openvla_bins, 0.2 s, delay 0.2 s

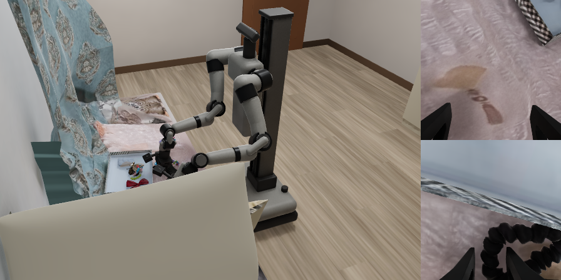R -256 161 1950, -19 85 49, -43 -52 74, 24. L -211 235 1640, -60 50 62, 36 -52 77, 61. Base. Camera 1242, 0 -83 -56

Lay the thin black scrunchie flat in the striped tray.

128 129 128 126 128 128 54 128 128 128 128 128 128 179 128 128 128
